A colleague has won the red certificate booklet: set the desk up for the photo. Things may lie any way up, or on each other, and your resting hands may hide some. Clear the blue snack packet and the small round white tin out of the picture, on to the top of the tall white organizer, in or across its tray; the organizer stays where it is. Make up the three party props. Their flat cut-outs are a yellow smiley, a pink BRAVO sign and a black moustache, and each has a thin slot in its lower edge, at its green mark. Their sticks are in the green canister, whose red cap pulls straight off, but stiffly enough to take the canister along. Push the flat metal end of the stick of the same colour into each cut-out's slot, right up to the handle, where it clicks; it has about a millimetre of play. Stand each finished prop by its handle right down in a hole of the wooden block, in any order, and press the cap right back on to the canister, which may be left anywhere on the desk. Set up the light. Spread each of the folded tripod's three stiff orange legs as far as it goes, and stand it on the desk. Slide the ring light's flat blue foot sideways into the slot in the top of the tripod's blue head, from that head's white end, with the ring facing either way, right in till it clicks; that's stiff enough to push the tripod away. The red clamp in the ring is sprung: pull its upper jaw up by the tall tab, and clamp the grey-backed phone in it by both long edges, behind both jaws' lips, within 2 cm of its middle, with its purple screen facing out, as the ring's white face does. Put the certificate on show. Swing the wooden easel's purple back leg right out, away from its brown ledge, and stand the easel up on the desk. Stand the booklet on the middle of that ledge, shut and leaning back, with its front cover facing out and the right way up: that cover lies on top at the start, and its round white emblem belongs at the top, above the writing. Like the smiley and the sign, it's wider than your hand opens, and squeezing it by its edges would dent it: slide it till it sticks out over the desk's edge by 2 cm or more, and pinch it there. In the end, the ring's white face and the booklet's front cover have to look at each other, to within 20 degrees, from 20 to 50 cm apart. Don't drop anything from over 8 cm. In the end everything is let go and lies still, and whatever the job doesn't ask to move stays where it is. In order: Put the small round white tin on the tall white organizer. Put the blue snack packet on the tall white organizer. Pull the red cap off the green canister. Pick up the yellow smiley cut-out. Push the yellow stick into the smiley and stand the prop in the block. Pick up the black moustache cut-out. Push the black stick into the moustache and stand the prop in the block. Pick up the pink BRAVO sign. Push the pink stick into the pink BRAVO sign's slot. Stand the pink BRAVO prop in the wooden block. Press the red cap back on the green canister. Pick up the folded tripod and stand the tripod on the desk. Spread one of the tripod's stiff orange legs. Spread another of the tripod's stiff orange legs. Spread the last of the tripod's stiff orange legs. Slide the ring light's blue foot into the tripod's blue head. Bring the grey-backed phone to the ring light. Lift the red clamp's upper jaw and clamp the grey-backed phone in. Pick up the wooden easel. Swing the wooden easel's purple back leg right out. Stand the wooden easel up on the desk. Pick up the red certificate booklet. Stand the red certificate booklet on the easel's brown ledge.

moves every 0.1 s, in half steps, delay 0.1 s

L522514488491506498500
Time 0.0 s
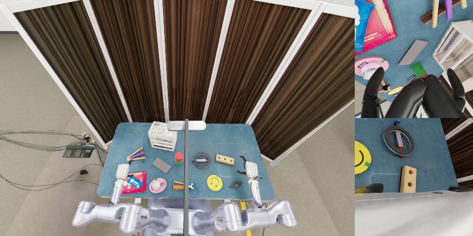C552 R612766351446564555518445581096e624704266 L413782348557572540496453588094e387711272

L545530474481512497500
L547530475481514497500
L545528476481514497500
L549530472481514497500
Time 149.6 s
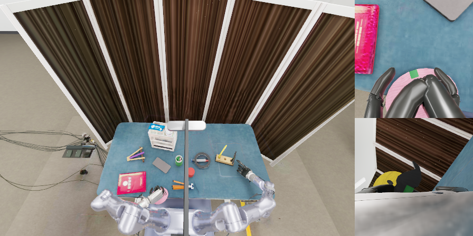C552 R624798370458469585525587544062e615729277 L459807319486581556599507515059e399729288

L476492470521522522500
L477492471522522520496
L480494471521524519500
L483494474519524520500
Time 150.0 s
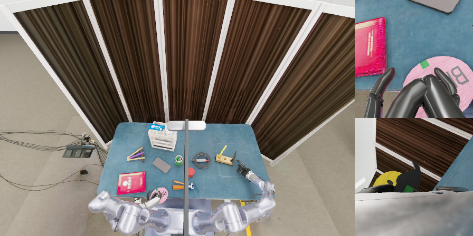C552 R624798370458469585525587544062e615729277 L456806312486570570598521499059e398727286

L483494474519524520500
L483496474519526517500
L485496475519526517500
L486496477519526517500
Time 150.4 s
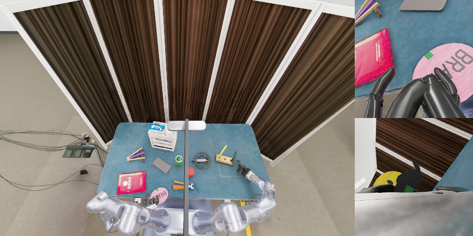C552 R624798370458469585525587544062e615729277 L453805306491557582592535485059e397726285

L486498477519526517500
L488498478521528519494
L489498479519528517494
L489500482519528515500
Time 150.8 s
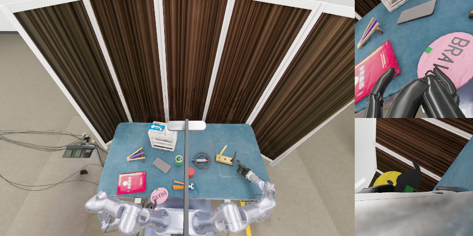C552 R624798370458469585525587544062e615729277 L451805300502545589583549474055e396724286

L491500484521528516500
L492502485521528516500
L492502485519528515500
L494502486521528516495
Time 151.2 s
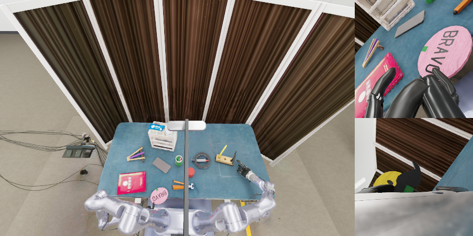C552 R624798370458469585525587544062e615729277 L450806296516533593570562466054e395722287

L494504486521528516495
L494504489519528515500
L494504492521528513500
L494506495522528514500
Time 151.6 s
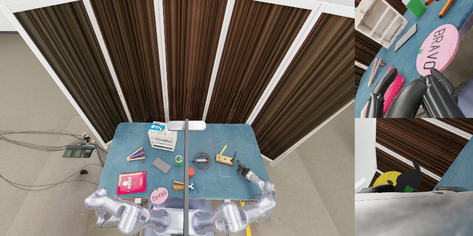C552 R624798370458469585525587544062e615729277 L449807292532522592555575463049e395721289

L496508496522528514500
L499506499522528514494
L499506499522528514494
L499508501523526513500
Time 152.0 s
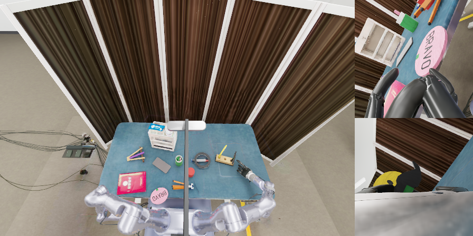C552 R624798370458469585525587544062e615729277 L448809290550512586539586466044e396718291

L499512504523526513500
L499512507522526514500
L499512510522526514500
L499514513523524513500
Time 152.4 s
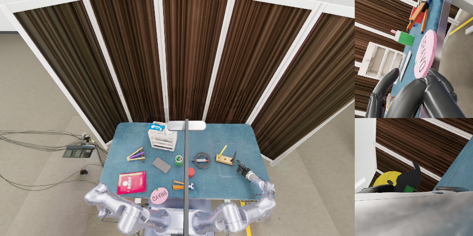C552 R624798370458469585525587544062e615729277 L448813289565505576523594474043e396716293

L501516514523524513500
L501516517522522514500
L500516521521518513500
L500512518516514509500
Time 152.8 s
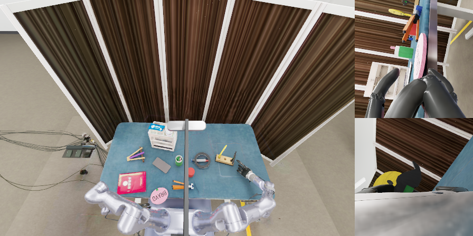C552 R624798370458469585525587544062e615729277 L448817291577501564510599487043e396715295

L501508517512510508500
L502506515510508507500
L502506515512508505500
L501508514512510505500
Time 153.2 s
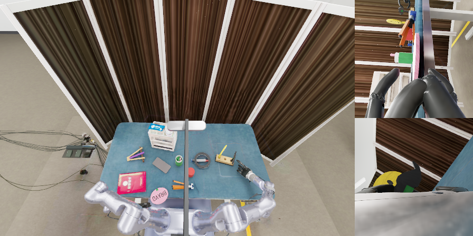C552 R624798370458469585525587544062e615729277 L448819293582501557503600495043e396714295

L499508513510508507500
L501502511507504504500
L502498507
L500496506
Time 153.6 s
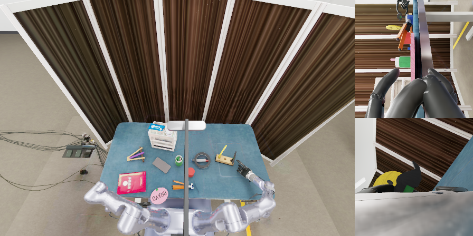C552 R624798370458469585525587544062e615729277 L448821294585501553499600500043e395714294

L500496506
L500496506
L502496504
L502496504
L500496506
L502496507
L502496507
L500496506
L500496506
L500498506
L500498506
L502496507
L503496505
L503496505
L502496504
L502496504
L503496505
L503496505
L502496504
L500496506
L500496506
L518496513
L531494522501498499500
L532492524
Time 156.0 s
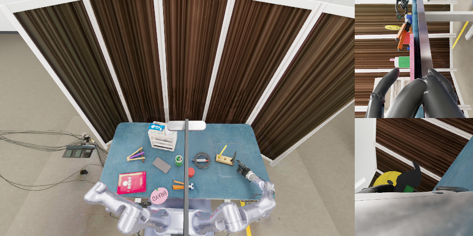C552 R624798370458469585525587544062e615729277 L450821295584501554499600500043e395714294

L525496520
L521496516501498499500
L521496516
L519496512
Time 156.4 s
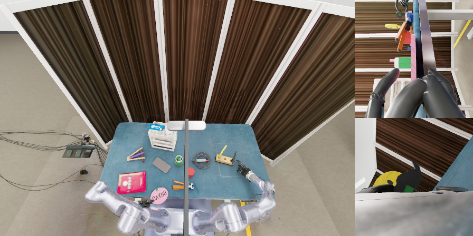C552 R624798370458469585525587544062e615729277 L454820298584501555499600500043e396713296

L515496511
L513496509
L515496511
L518496513
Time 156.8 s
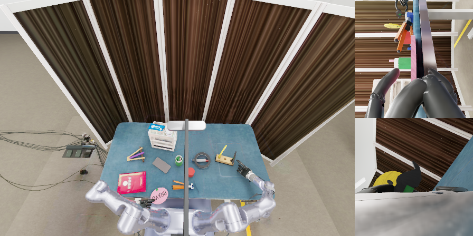C552 R624798370458469585525587544062e615729277 L456820299583501555499600499043e396714296

L513496512
L507496507501500499460
L504496504501500499460
L504496504501500499494
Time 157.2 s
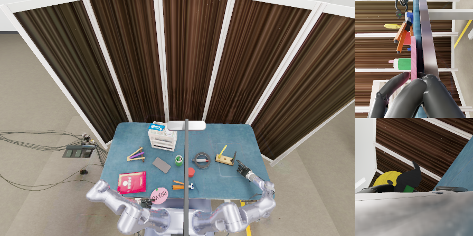C552 R624798370458469585525587544062e615729277 L457820300583501555499600499008e397714297

L504496504
L504496504
L503496505
L503496505
L503496505
L503496505
L503496505
L502496504
L502498504
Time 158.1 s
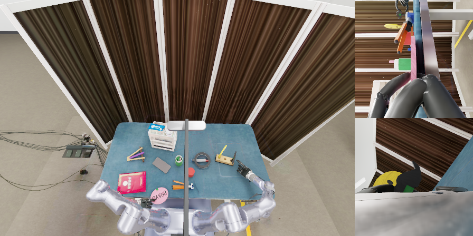C552 R624798370458469585525587544062e615729277 L458820300583501555500600500006e397713297

hold
L501486501
L501474501
L499454501
L495440503
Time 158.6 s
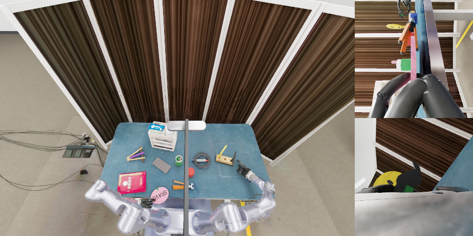C552 R624798370458469585525587544062e615729277 L458816300584500555500600500006e396710297

L496430504
L496426504
L496454504
L493486505
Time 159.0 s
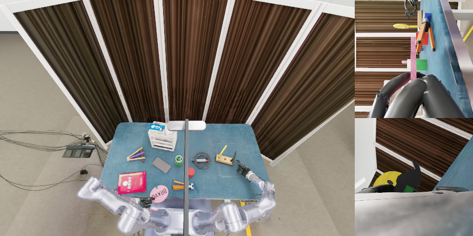C552 R624798370458469585525587544062e615729277 L458803300583500555500600500006e393698296

hold
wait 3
R493472499502498483500
R487444499503496467500
R500434494502496459496
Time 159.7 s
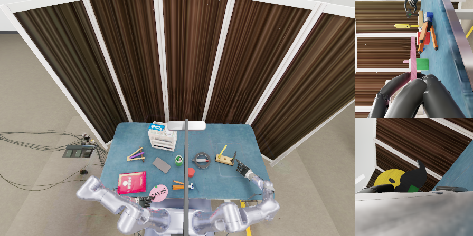C552 R621794370455471584530584545062e618724273 L458802301583500555500600500006e393697296

R501438493502496459500
R493436496502496462495
R491436498501496460500
R484438499501494457500
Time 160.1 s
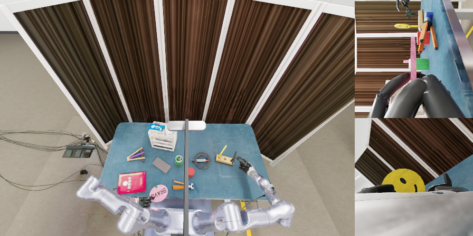C552 R620780370446484582550572547061e623704268 L458802301583500555500600500006e393696296

R475438504501494460500
R465444509499496462494
R458446514499496462494
R448454515498494463494
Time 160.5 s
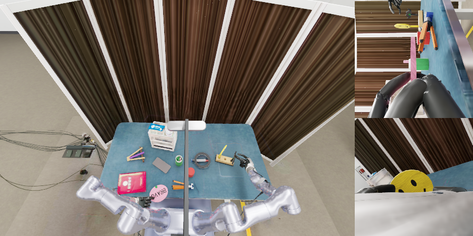C552 R613769370440501580566556550055e620682278 L458802301583500555500600500006e393696296

R446460516497496465500
R460472512499498477500
R458478514499498480500
R445482510496496475500
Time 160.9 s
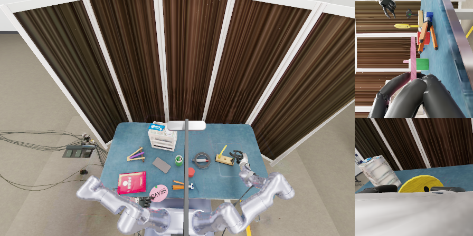C552 R603762373439516578575541551050e611672290 L458802301583500555500600500006e393696296

R444482511498496482500
R447490508498496482492
R439496507496494478492
R434496508496492480500
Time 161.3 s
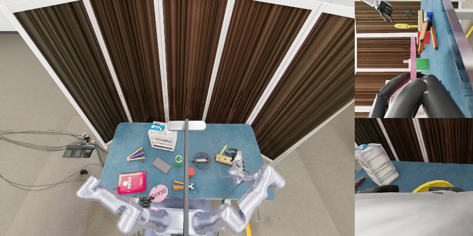C552 R591760375440528575579530553043e604670300 L458802301583500555500600500006e393696296

R437500508495492482500
R432504506495492482500
R425506505495492482500
R453504504497496489500
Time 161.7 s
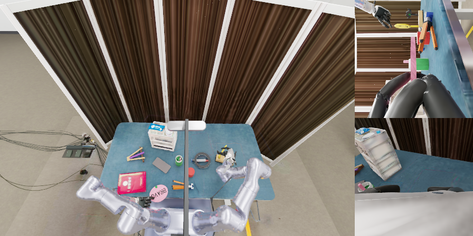C552 R578760376440539570580521557041e594672310 L458802301583500555500600500006e393696296

R455506502498496490493
R445510502496494486493
R424514501495488485500e444528538
R455508502498494490500e467520522
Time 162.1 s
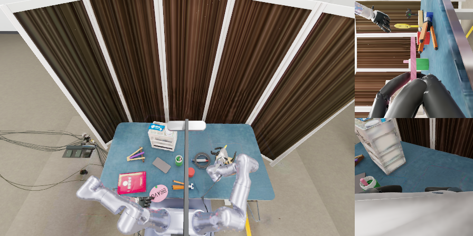C552 R566762376441547566579515560034e584675317 L458802301583500555500600500006e393696296

R456512498498494493500
R446516497497492489500
R429522495495488488500
R456512498497494492500
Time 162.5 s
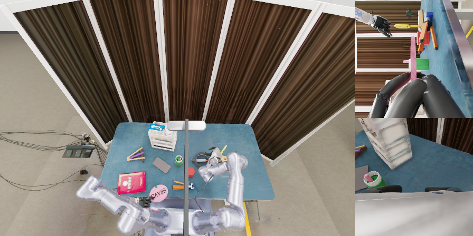C552 R555765376441553561576511564034e575680322 L458802301583500555500600500006e393696296

R457516494498494493500
R447522493498490490500
R431530489497486489500
R459516495500494494500
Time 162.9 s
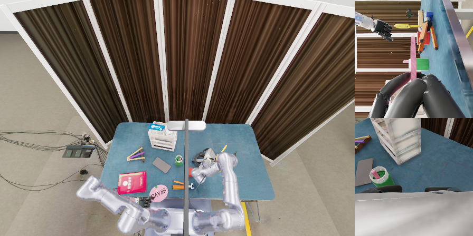C552 R544769375441558556572507569034e564684325 L458802301583500555500600500006e393696296

R460520491500494494500
R450526490498490490500
R434534487495486490500e452538503
R460518494498492496500e473526500
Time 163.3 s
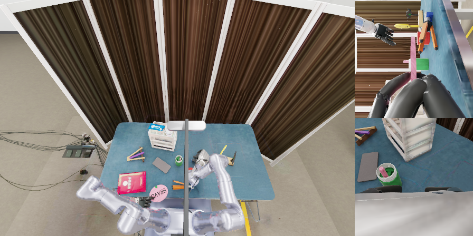C552 R534774373441562551568504573034e555690326 L458802301583500555500600500006e393696296

R459518492498492496500
R446526492500490492500
R437532486498488493500
R458520489497492495500
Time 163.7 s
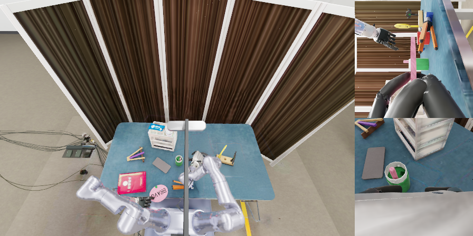C552 R524779371440565546563502578034e547695325 L458802301583500555500600500006e393696296

R467516492498494496500
R467516495498494496500
R468516493498494496500
R474510496500496497500
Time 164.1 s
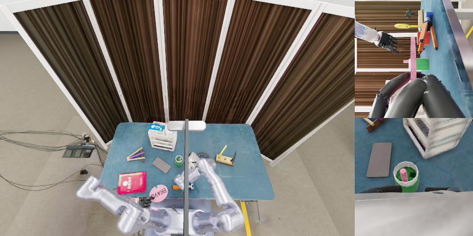C552 R517783369440568542559501581034e541699324 L458802301583500555500600500006e393696296

R478510494
R483508495499496499500
R484508497
R486506498500498497500
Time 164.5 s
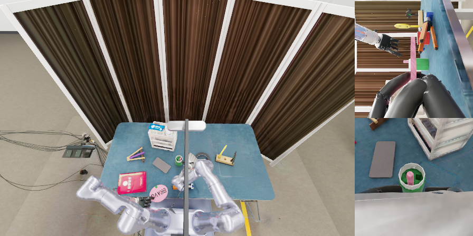C552 R513785369441569540557501582034e538700322 L458802301583500555500600500006e393696296

R484508497
R486508495499498499500e496514499
R491504498e501510501
hold
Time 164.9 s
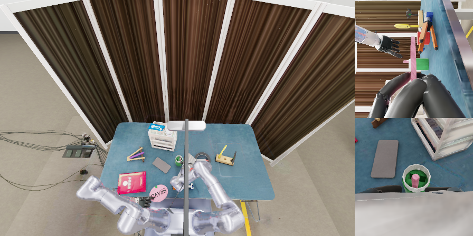C552 R510786368441571539555501583034e536702322 L458802301583500555500600500006e393696296

hold
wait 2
R492510506
R485518511
R484520509500498500500
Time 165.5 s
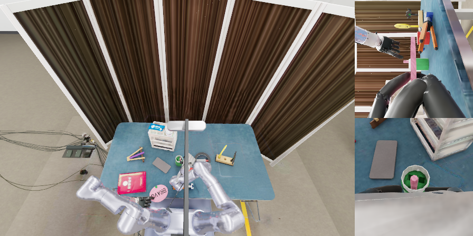C552 R509788369441571539556500583034e535704321 L458802301583500555500600500006e393696296

R485514508
R488512508
R489510506
R490510505
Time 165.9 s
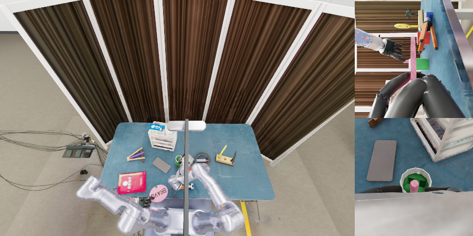C552 R507791371441571539556500583034e534706320 L458802301583500555500600500006e393696296

R489510503
R489510503
R493506502500498500469
R496502502500498500469
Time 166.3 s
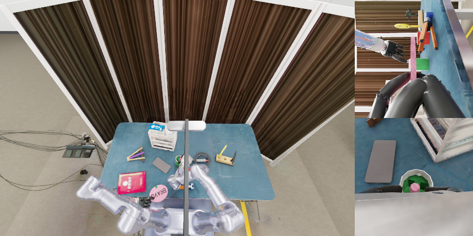C552 R505792372441571539555500583023e532708320 L458802301583500555500600500006e393696296

R499500501500498500493
R500500500500500500493
R500500500500500500493
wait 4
R500486500
R500472500
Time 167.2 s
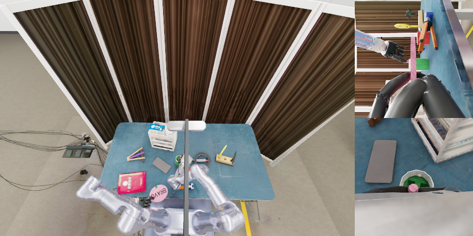C552 R505792372441571539555500584012e532707320 L458802301583500555500600500006e393696296

R499454501
R500446500
R500430500
R500418500
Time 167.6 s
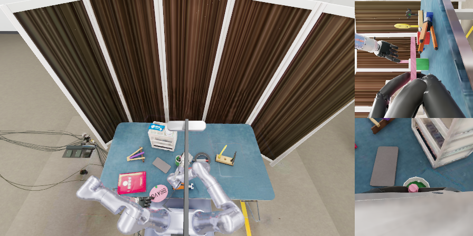C552 R505783372441571538555500584012e534700321 L458802301583500555500600500006e393696296

R499412501
R499414501
R499450501e516474503
R500484500e509498502
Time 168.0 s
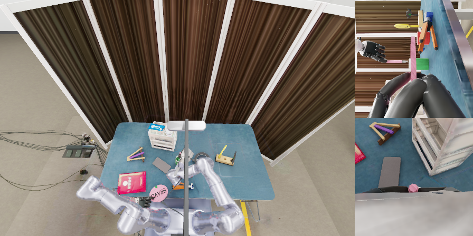C552 R505767372441571539555500584012e537689322 L458802301583500555500600500006e393696296

R501502496
hold
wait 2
R494496486486496506493 L513488501509512508498
R486490474472494513493 L524476503518524516498
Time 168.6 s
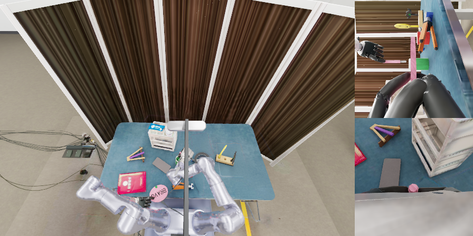C552 R505766371440571537554502584012e539688322 L458802300585500553498600502006e393696295

R486484474467494516493 L531464504516526515498
R486486471466494517493 L528464501513528512498
R486486471466494517493 L530460500513534506498
R484486470467494516493 L531456501513536501498
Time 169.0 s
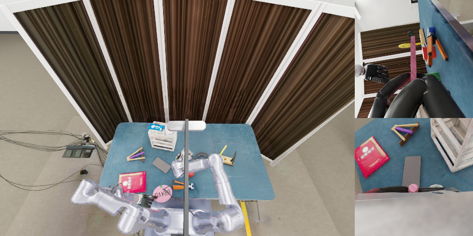C552 R502763365432571516548527583012e550682323 L465795301594503535492599514006e392689292

R484486473468494517493 L526454501511538494498
R484486473467494519493 L523454502509538490498
R484486473466496517493 L513456506508538485498
R484484473467496516493 L510456504509536481498
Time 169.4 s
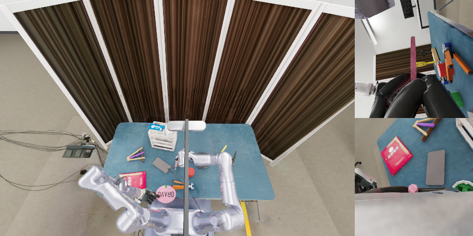C552 R499761358424565494539552576012e559680324 L469786301599496510502598522006e402680305

R483486471467496516493 L506460500510534477498
R484486473466494517493 L504460498507532474498
R483486471466494517493 L497464497508530473498
R484488473467496516493 L497464497510528471498
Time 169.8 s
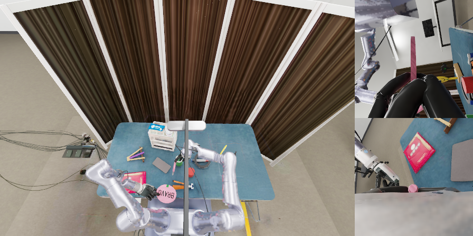C552 R496758352418552475528573563012e563682324 L470777302597480486523594526006e409678311

R491494484481498510493 L498480496503514484498
R492494485482500508493 L503494497501504496498
R490492481478496510493 L503500497
R492492482478496510493
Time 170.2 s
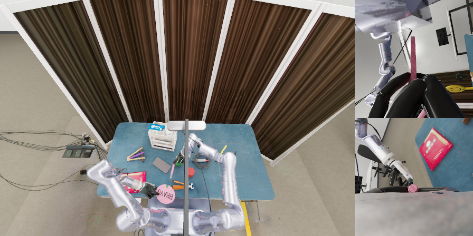C552 R493756348416541465520584550012e564685325 L469774301593472476534590526006e409680312

R495496490488500505493
R494498492490500505493
R494496489488498505493
R494496489488498505493
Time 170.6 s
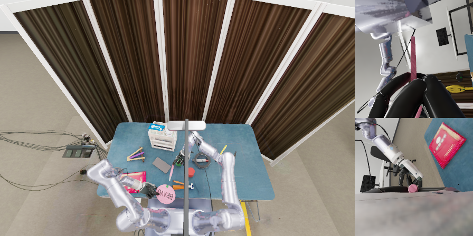C552 R492755345415533460515590542012e562688326 L469774301593472476534590526006e409680312

R494494489488498505493
R494494489488498505493
R494496492490498505493
R496498496
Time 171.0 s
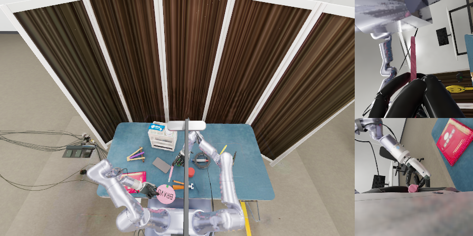C552 R491754343415527456512593534012e560690326 L469774301593472476534590526006e409680312

hold
hold
hold
R498504493500498503493
R498508487499498504493
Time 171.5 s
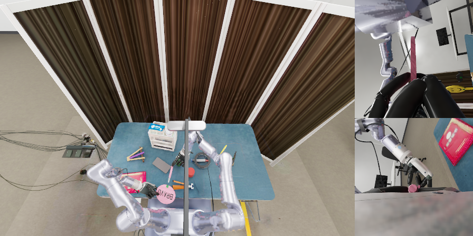C552 R491754343415525455510594533012e560690326 L469774301593472476534590526006e409680312

R500508492
R500506492
R497504489
R498502493
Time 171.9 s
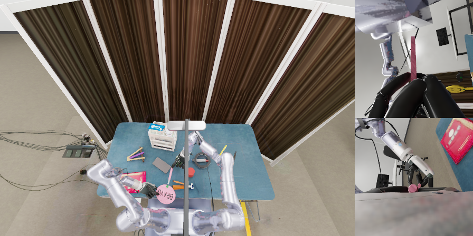C552 R490755340414524454509594532012e562692326 L469774301593472476534590526006e409680312

R498504493
R498506490
R498504493
R500502494 L501496501
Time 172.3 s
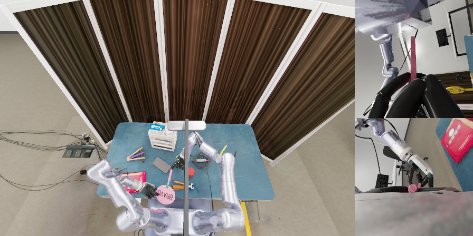C552 R490756339414524454509594532012e563692326 L469775301593472475534590526006e409680312

R500500497 L503496503
L502498504
L500498506
R500500497 L499498504
R501500496
R501500496
R500502497 L499500504
